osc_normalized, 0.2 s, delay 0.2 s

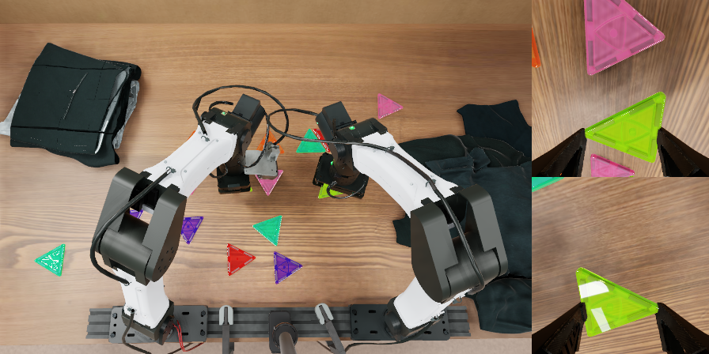R 290 -135 51, -2 -1 -100, -31 -95 1, 62. L 314 96 43, -2 2 -100, -100 -9 2, 62. Camera 26 28 899, 32 0 -95, -1 -100 0

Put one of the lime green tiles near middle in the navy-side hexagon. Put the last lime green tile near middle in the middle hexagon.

[0.009, -0.010, -0.005, 0.008, 0.002, -0.033, -0.22, -0.001, -0.018, -0.028, 0.008, 0.003, -0.035, -0.23]
